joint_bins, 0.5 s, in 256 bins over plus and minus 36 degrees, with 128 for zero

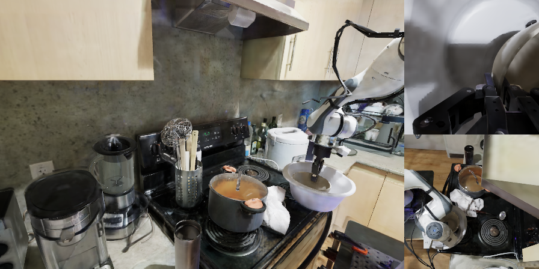R joints -36 11 -8 -136 13 140 -56, 355 -313 102, 0 17 -99, 0 99 17, 8. Camera 206 675 574, 63 -71 -31, -74 -67 3

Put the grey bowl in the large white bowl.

126 128 130 128 127 128 128 1
